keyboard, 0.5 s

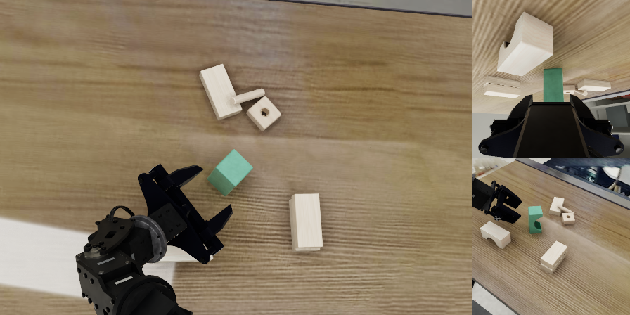R 98 660 121, 61 61 51, -63 -2 78, 43. Camera 725, 19 95 23, 98 -19 0

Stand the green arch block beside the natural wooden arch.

> d6 f9 w3 q7 l2
